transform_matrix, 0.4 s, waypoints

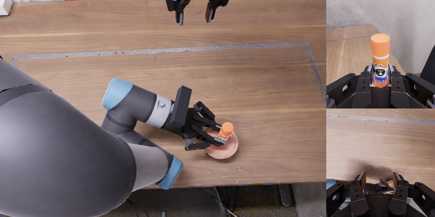R 578 -79 341, 1 0 -100, 7 -100 0, 50. L 398 -147 106, -25 -88 -39, -96 28 0, 25. Camera 155 5 752, 45 -2 -89, -5 -100 -1
right matrix: 0.997 0.072 0.013 0.578 0.072 -0.997 -0.001 -0.079 0.012 0.002 -1.000 0.341; gripper: 0.050
left matrix: -0.109 -0.961 -0.254 0.398 -0.379 0.277 -0.883 -0.147 0.919 0.000 -0.394 0.106; gripper: 0.025

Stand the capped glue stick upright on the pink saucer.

right matrix: 0.997 0.072 0.012 0.578 0.072 -0.997 -0.002 -0.079 0.012 0.003 -1.000 0.341
left matrix: -0.109 -0.961 -0.255 0.397 -0.381 0.277 -0.882 -0.147 0.918 0.001 -0.396 0.100; gripper: 0.000
